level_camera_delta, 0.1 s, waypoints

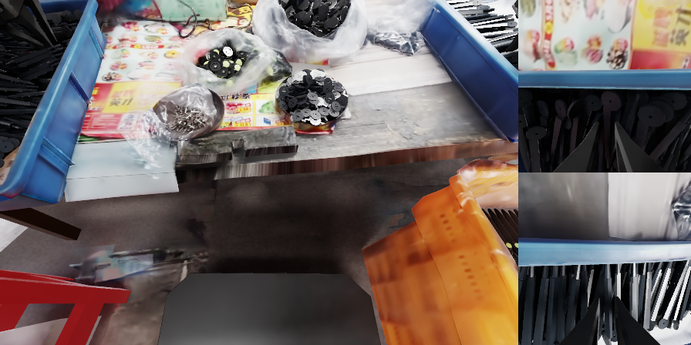R 414 221 353, -3 97 25, -17 -25 95, 15. L -358 224 385, 12 98 16, 11 15 -98, 16. Base. Camera 292, 0 87 50, 100 0 0

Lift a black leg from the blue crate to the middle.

R498500502501500500501 L500502500500500500501 B500500500
